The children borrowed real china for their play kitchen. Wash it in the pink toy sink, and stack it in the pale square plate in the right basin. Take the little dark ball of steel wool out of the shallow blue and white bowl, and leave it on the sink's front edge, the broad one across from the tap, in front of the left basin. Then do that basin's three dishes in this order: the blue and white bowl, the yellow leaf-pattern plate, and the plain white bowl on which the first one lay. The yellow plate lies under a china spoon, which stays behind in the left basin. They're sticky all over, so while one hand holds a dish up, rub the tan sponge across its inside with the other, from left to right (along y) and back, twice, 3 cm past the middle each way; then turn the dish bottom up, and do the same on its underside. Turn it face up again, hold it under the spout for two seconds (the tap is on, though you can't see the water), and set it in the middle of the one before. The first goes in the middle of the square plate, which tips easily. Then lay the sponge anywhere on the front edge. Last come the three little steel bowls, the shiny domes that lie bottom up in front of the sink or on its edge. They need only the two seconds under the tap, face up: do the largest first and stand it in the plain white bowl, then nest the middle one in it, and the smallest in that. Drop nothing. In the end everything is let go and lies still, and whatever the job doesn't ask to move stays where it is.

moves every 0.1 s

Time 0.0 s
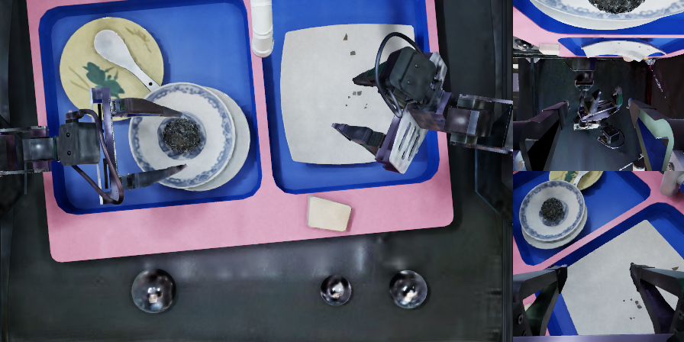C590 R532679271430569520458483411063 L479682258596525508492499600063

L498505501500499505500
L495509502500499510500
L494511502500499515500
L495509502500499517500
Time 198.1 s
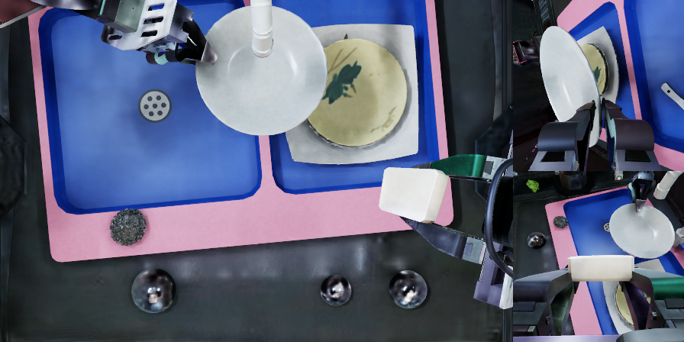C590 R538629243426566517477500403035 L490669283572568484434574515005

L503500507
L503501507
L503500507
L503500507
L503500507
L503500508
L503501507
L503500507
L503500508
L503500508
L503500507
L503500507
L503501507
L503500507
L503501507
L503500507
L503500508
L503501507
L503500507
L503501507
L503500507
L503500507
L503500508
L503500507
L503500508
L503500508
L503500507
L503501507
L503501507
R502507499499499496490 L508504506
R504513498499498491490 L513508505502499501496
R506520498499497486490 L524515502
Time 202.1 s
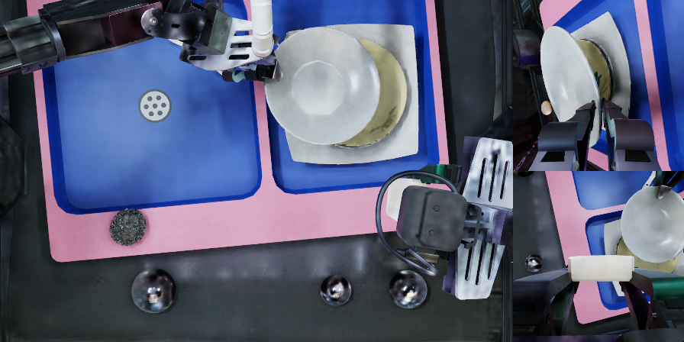C590 R543649240460591511487506401035 L513687280567573486428568515005

R506517496498497485490 L537516499
R507520497498497483490 L539517501
R505515498498498488490 L531511502
R506516498498498487490 L525510501
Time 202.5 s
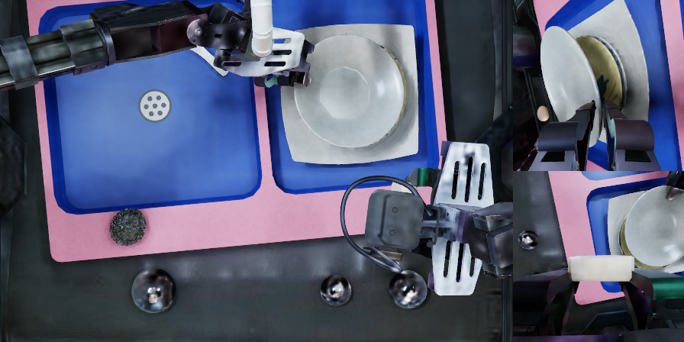C590 R545656239475596509492507401035 L522693280566574486428568515005

R507520496498497484490 L522510501
R508524495497496480490 L517512502
R509525496497497480490 L512511502
R509524496497497480490 L508509502502500498496
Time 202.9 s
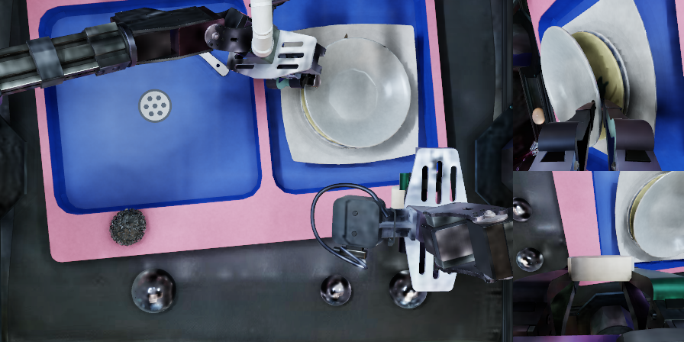C590 R549667237501600507499507400035 L526699280566574486428567514005

R509524495497496480490 L507507501502501498496
R509525495497496479490 L506504502503501498496
R509525495497496479490 L506500501503501498496
R508524495497496480490 L504499501
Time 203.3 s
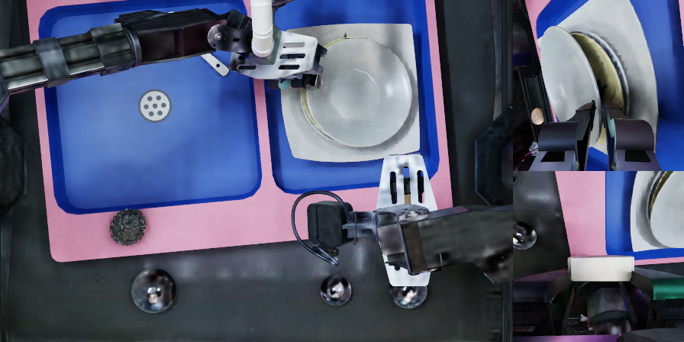C590 R553678235527596507506505400035 L527700280567573486428568514005

R508522496498497481490 L504500501
R505513497498498488490 L504499501
R504510497498499490490 L504498501
R504509497498498490490 L504499500
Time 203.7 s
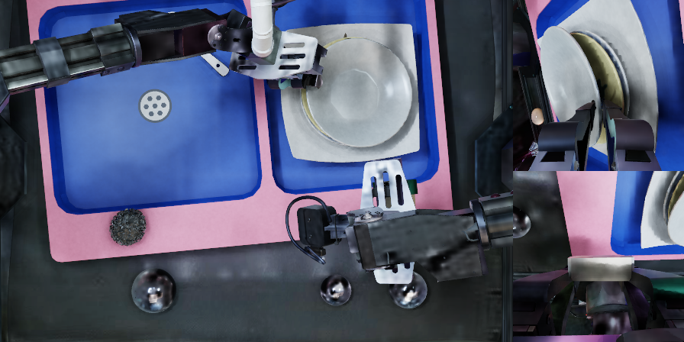C590 R555684234542590508510504401035 L527700280567573486428568514005

R503509497498498490490 L504499501
R502506498498499492490 L504499501
R502503498498499495490 L504499501
R502502498497500496490 L504498501
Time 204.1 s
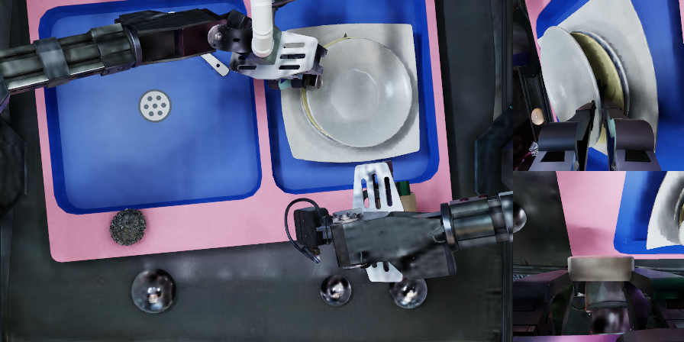C590 R557689234552585508512502401035 L527700280567573486428568514005

R501502498497500496490 L504499501
R502503498498499495490 L504499501
R502503498498499495490 L504499501
R501500499498500496490 L503499500
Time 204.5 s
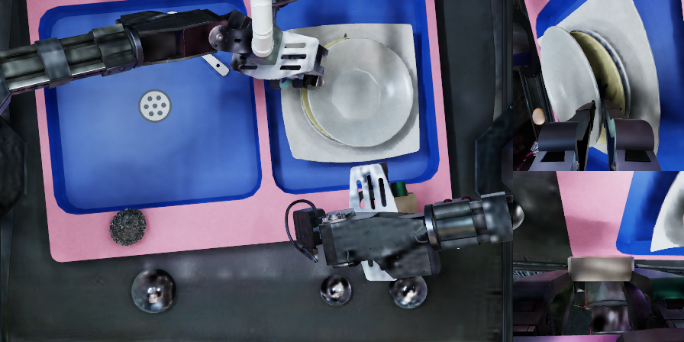C590 R558691233557582509513501401035 L528700280567573486429568515005

R499497499 L502499500
R499495499
R499494500
R499495499
R499495499
R499495500
R499495500
R499494500
R499494499
R499495500
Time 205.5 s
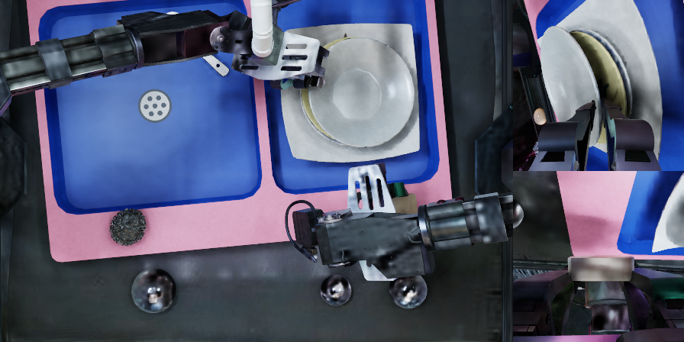C590 R558692233559580509514501401035 L528700280567573487429568517005

R499494499
R499494499
R499494499
R499494500
R499495499
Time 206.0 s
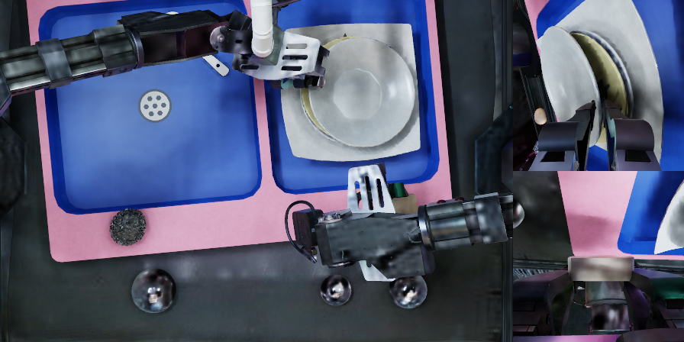C590 R558692233559580508514500401035 L528700280567573487429568517005

R499496500
R499495500
R499495500
R500496500
R499496500
R499496500
R499495500
R500496500
R499495499
R500496500
R499496500
R499496500
R499496500
R499496500 L499500500500500500514
R499496500 L499500501500499500512
R499496500 L500499501500499500509
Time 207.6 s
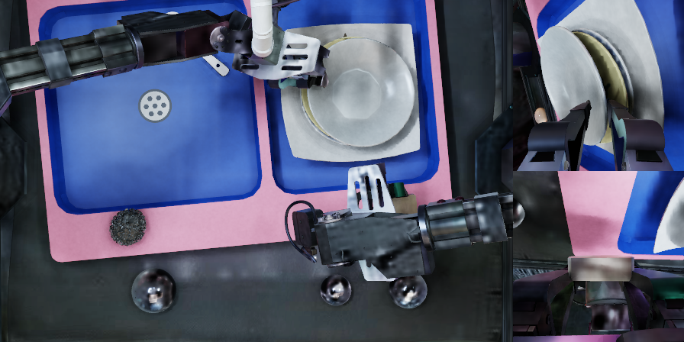C590 R558692233559580508514500401035 L528700281567573487429569517015

R500496500
R500496500 L493494501
R499496500 L488488501
R499502500 L478477501
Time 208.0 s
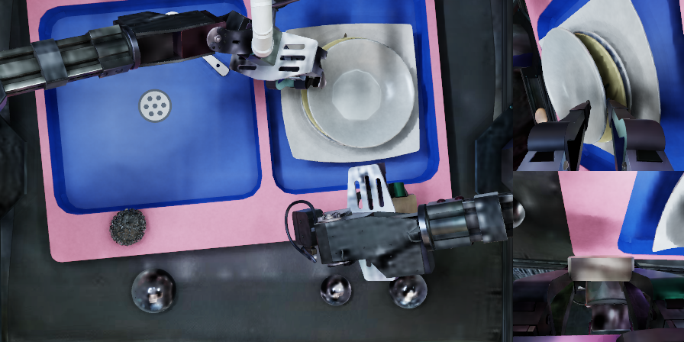C590 R558692233559580508513500401035 L527699280567573487429568517016

R499508500 L471470502500500501500
R500508500 L477476503
R502514501 L478485492502500503500
R503520500 L477492479504501506500
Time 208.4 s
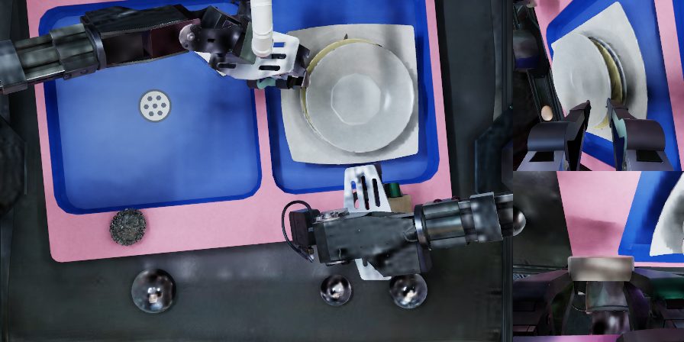C590 R556695233558581507513499401035 L519691278566574488428567518016

R504521500 L479493473505502506500
R503519501 L482496464506504506500
R502517501 L482499463506504506500
R501516501 L482500462507504506500
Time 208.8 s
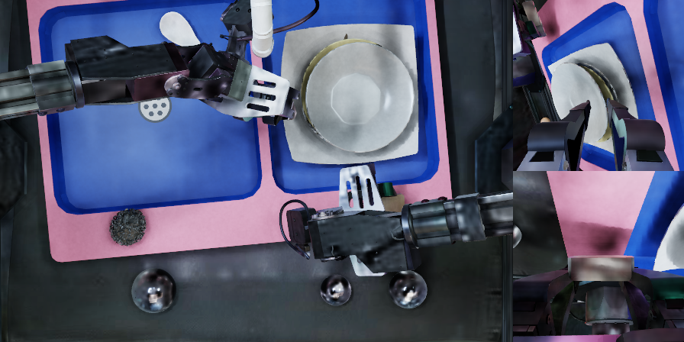C590 R556702233558581507513499401035 L514688266560579490425561525016

R502512501 L486500472505503505500
R500509501 L484502472507503504500
R499507500 L480503472508503505500
R496506499 L478503465510505505500
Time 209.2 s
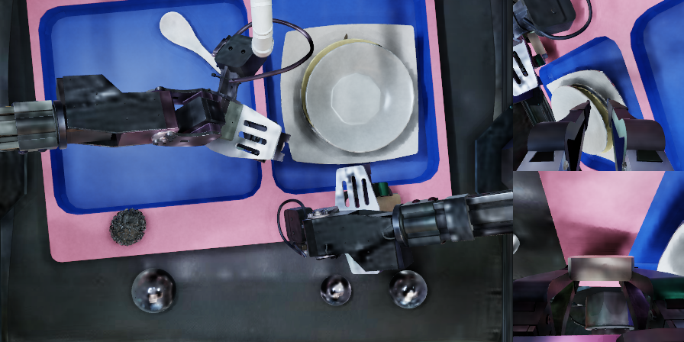C590 R555704233559581507513499401035 L510688255556582495423555533016

R497505500 L483504475507505503500
R497504500500500500528 L481504477508505502507
R498503500500500501528 L476507478510504502507
R499503500499500501523 L474506472512505502500
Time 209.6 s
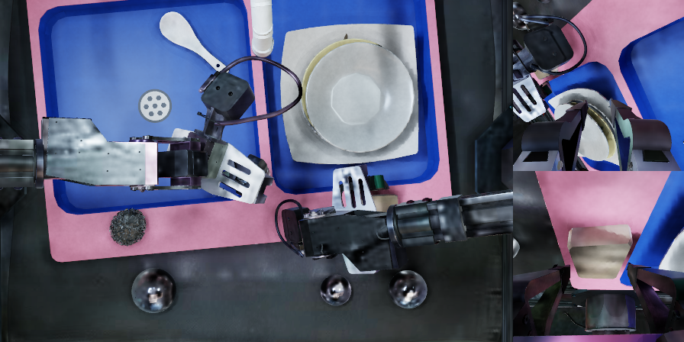C590 R555706232559581507513499401059 L504688245555584500424550542022

R500500501499500500505 L471507469513508500507
L469509472514508499507
L469510476515508499500
R500495500 L469510475515508499507
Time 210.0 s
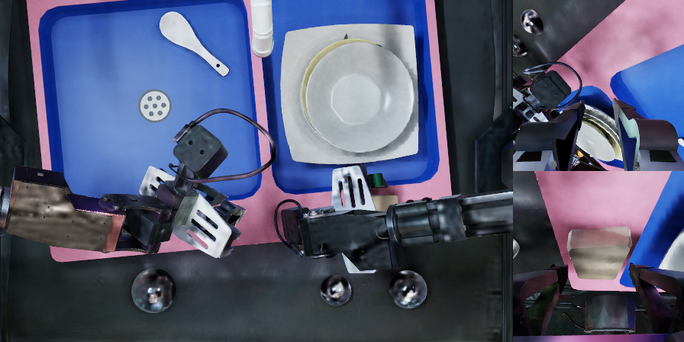C590 R555706233559581507514499401061 L495689234557582508429544555030

R501491500 L468510476516509499507
R500488500 L469510478516509499500
R499480500 L469511477516509499507
R498473500 L468512477517508499507
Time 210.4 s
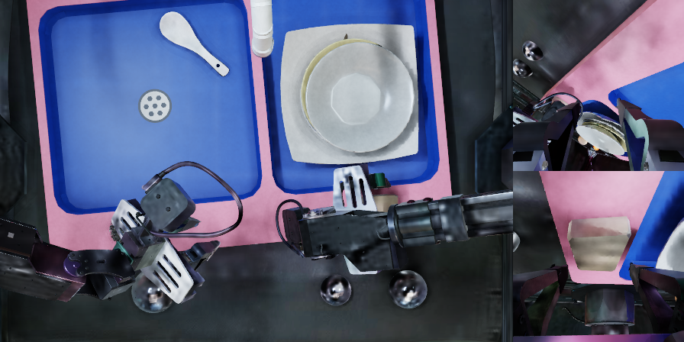C590 R555702233560580508514499401061 L485690224561578515437536568039

R499470499 L470510478516508498500
R498475500 L469510479517508498507
R499480500 L469511480517507498507
R499483500 L470510479516507498500
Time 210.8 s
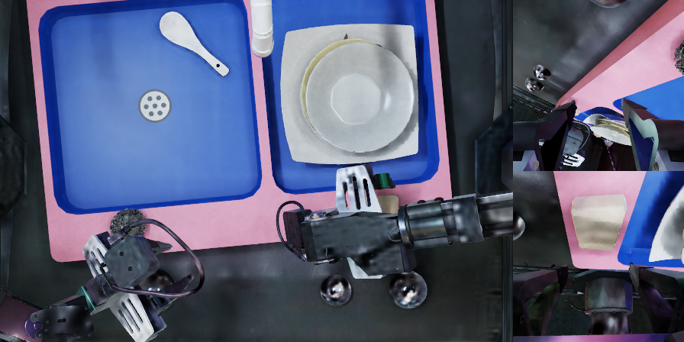C590 R555696233560580508514499401061 L475691213565573521445526579048

R498487499 L470512479517507499508
R498491499 L470514480518507499507
R499493499 L470514482518507498500
R499494500 L472513482517506498507
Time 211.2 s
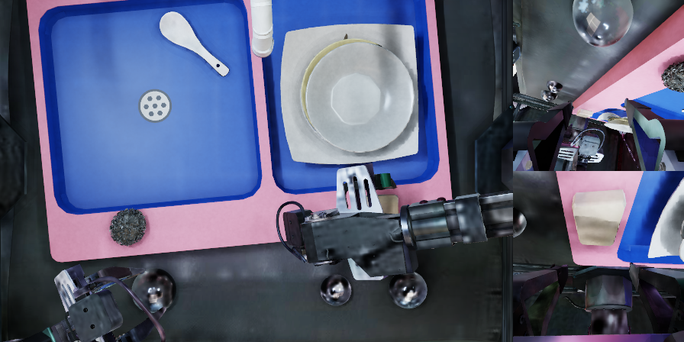C590 R555695233560580508514499401061 L465693203569567526454513588056

R499494500 L475513484516506498507
R499495500 L480510486514505498500
R499494499 L485508488511504497500
R499494499 L493506495508501498500
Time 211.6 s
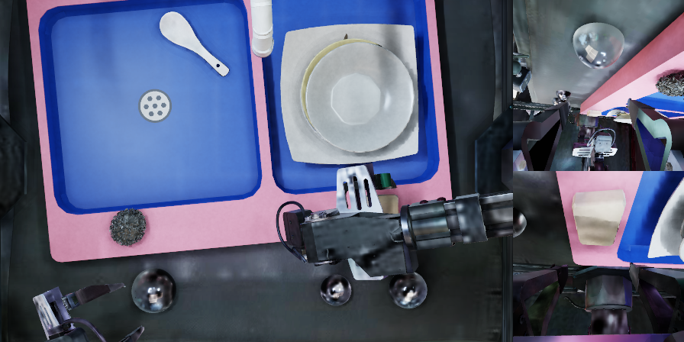C590 R555695233560580508514499401061 L457696197572563530460502592061

R499495500 L499510500505500498500
R499494500 L503513504504499498500
R499495500 L504515505503499499500
R499495499 L503515506504500499500
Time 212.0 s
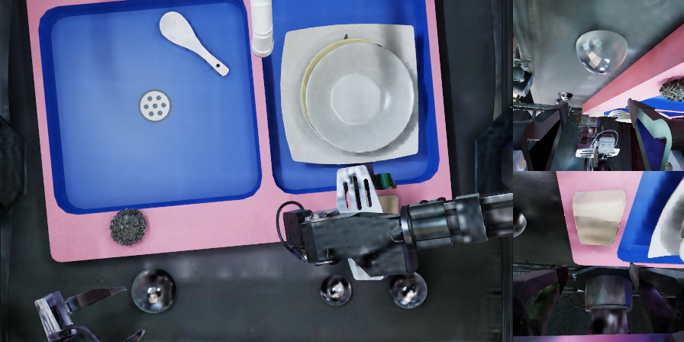C590 R555695233560580508514499401061 L457698196573562530461501592061

R498494499 L504514507504499499500
R499494500 L503514508504499499500
R499495500 L503515509504499500500
R499495500 L503514509504499500500
